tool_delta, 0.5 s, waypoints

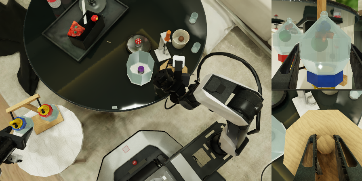R 161 863 347, 8 63 77, 100 -2 -9, 22. L -436 854 114, 23 57 79, -96 1 27, 66. Camera 992, 0 96 29, 100 0 0

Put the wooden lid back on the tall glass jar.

R546461471528503481485 L500500500500500500486
